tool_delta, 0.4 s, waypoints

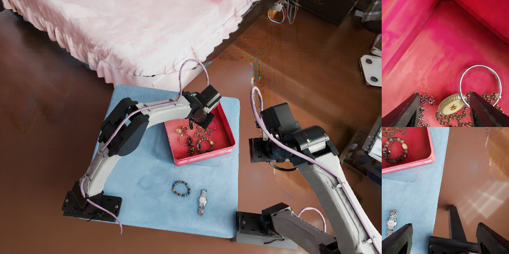R 232 665 266, -3 95 31, 100 1 6, 56. L 71 865 489, 22 92 32, 81 1 -59, 45. Camera 908, 2 89 46, 100 -2 0

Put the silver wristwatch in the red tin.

R409398576498474498499 L485421331507506482501
